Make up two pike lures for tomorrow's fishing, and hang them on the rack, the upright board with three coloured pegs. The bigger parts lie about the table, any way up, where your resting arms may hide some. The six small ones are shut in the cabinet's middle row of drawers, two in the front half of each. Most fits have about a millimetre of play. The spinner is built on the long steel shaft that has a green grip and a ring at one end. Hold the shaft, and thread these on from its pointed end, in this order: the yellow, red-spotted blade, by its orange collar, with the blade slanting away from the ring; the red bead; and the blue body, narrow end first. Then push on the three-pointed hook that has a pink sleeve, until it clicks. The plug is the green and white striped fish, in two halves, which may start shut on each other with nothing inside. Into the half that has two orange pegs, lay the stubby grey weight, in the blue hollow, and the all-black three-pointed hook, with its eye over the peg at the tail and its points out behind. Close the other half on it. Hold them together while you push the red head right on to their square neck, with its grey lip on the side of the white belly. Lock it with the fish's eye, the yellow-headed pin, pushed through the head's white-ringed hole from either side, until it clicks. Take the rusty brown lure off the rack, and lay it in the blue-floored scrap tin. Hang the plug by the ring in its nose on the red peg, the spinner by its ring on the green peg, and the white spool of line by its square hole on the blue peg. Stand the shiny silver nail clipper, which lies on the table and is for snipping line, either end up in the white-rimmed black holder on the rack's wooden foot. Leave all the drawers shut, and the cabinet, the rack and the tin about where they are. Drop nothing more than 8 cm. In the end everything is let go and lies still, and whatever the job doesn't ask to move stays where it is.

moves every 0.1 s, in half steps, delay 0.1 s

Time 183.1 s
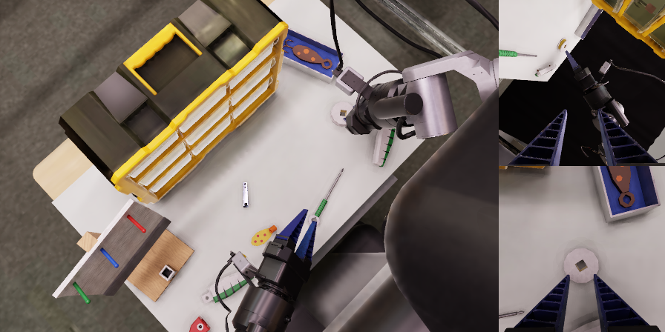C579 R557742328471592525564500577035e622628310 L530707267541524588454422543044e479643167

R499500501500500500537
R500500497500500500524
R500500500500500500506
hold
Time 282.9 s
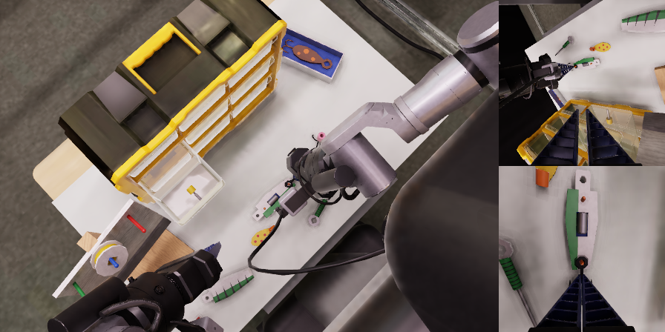C579 R526747291472596499428480566004e588637315 L487695253547578541425560472012e457618159

hold
hold
hold
R500500500500500500514 L498504496505512510540
R500500500500500500512 L497510492509526519540
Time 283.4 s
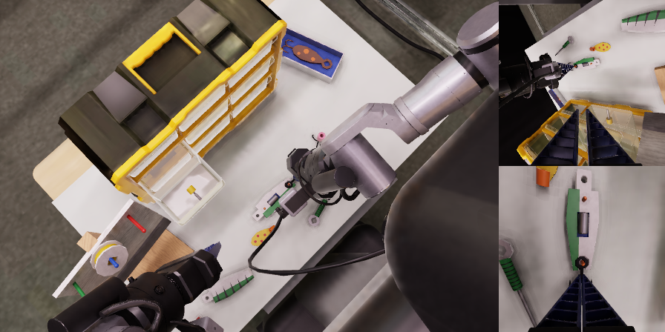C579 R526747291472596499428480566005e588637315 L487695253546579541423559474018e457618159

R500500500500500500508 L495534473515546530534
L491558457519562539516
R506480500 L487588440513566539506
R510460498 L487604434512568538500
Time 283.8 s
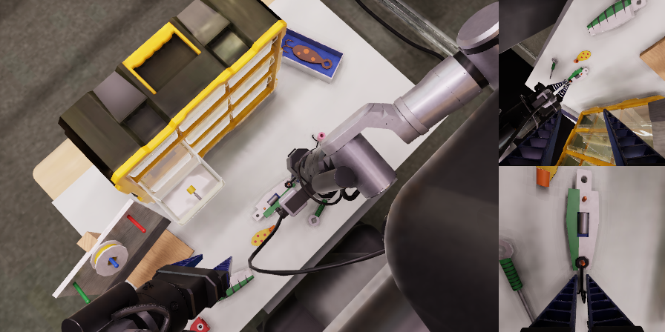C579 R527747291472596499428480566014e589637316 L486704246541585534409538514059e457618159

R506450497 L492612438511570535500
R501448496 L493614442510572534500
R499468499 L497610456507572531500e522550529
R497488500 L500606467507570528500e526554537
